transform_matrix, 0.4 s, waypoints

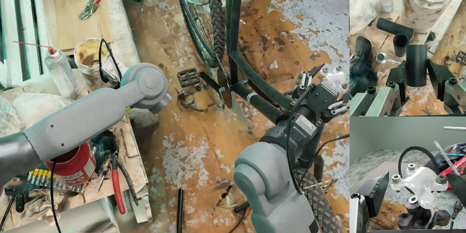R 680 -279 382, 84 -52 -17, -54 -83 -13, 74. L 691 233 154, 37 36 -85, 85 -51 15, 25. Camera 181 -13 1063, 45 8 -89, 17 -99 0
right matrix: 0.071 -0.541 0.838 0.680 -0.200 -0.831 -0.520 -0.279 0.977 -0.131 -0.168 0.382; gripper: 0.074
left matrix: 0.383 0.845 0.373 0.691 0.777 -0.513 0.365 0.233 0.500 0.151 -0.853 0.154; gripper: 0.025

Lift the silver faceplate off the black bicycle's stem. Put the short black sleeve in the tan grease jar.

right matrix: 0.111 -0.250 0.962 0.650 -0.031 -0.968 -0.248 -0.214 0.993 -0.002 -0.115 0.392; gripper: 0.050
left matrix: 0.581 0.539 0.609 0.755 0.426 -0.840 0.336 0.295 0.693 0.064 -0.718 0.200; gripper: 0.010
